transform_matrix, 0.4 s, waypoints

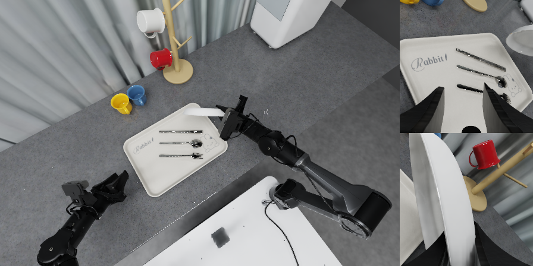R 377 -236 168, 93 16 -34, 36 -65 67, 13. L 361 164 169, 51 -71 -49, -50 -70 50, 38. Camera 155 -4 760, 29 -20 -93, -56 -83 0
right matrix: 0.114 0.358 0.927 0.377 0.738 -0.655 0.163 -0.236 0.665 0.666 -0.339 0.168; gripper: 0.013
left matrix: 0.700 -0.503 0.507 0.361 0.011 -0.702 -0.712 0.164 0.714 0.504 -0.486 0.169; gripper: 0.038

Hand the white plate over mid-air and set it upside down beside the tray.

right matrix: 0.167 0.120 0.979 0.383 0.966 -0.220 -0.138 -0.340 0.198 0.968 -0.153 0.150; gripper: 0.000
left matrix: 0.700 -0.503 0.506 0.361 0.009 -0.703 -0.711 0.164 0.714 0.503 -0.487 0.169
